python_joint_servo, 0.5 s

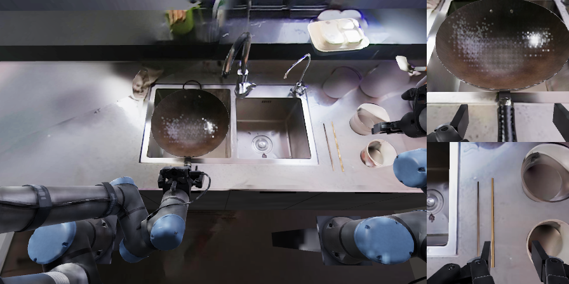R joints -82 -55 -138 -59 88 7, 331 -549 422, 31 0 -95, 0 -100 0, 44. L joints -150 -98 -148 4 130 -50, 235 118 319, 74 0 -67, 0 -100 0, 87. Camera 1 3 1085, 40 1 -92, 0 -100 -1
right.servo_j([-1.430, -0.963, -2.407, -1.029, 1.530, 0.120])
right.gripper.move(0.044)
left.servo_j([-2.617, -1.703, -2.580, 0.072, 2.274, -0.880])
left.gripper.move(0.087)

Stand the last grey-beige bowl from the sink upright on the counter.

finish()
